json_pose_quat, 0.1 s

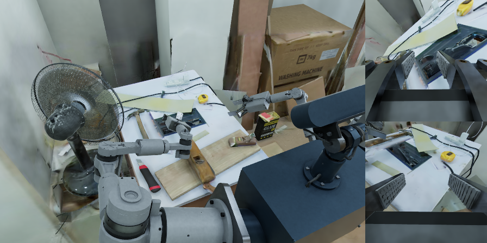R 596 -244 96, 61 53 -58, 67 -74 4, 79. L 645 68 94, 84 -13 -52, -40 -80 -45, 44. Camera -197 368 939, 66 -28 -69, -39 -92 0
{"right": {"position": [0.596, -0.244, 0.096], "rotation": [0.149, -0.827, -0.330, -0.431], "gripper": 0.079}, "left": {"position": [0.645, 0.068, 0.094], "rotation": [0.096, -0.817, 0.302, -0.482], "gripper": 0.044}}

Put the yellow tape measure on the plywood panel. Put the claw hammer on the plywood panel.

{"right": {"position": [0.648, -0.238, 0.098], "rotation": [0.135, -0.836, -0.273, -0.455], "gripper": 0.080}, "left": {"position": [0.638, 0.113, 0.097], "rotation": [0.059, -0.859, 0.207, -0.464], "gripper": 0.048}}
